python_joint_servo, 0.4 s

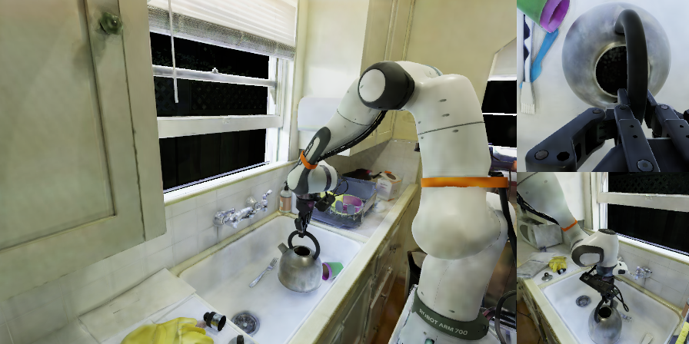R joints -18 19 -4 -132 5 153 -35, 488 -193 89, 1 1 -100, -16 99 1, 18. Camera 5 631 621, 64 -72 -28, -74 -67 2
arm.servo_j([-0.311, 0.326, -0.064, -2.310, 0.089, 2.663, -0.613])
arm.gripper.move(0.018)

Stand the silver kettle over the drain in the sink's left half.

arm.servo_j([-0.300, 0.303, -0.077, -2.312, 0.066, 2.640, -0.595])
arm.gripper.move(0.001)
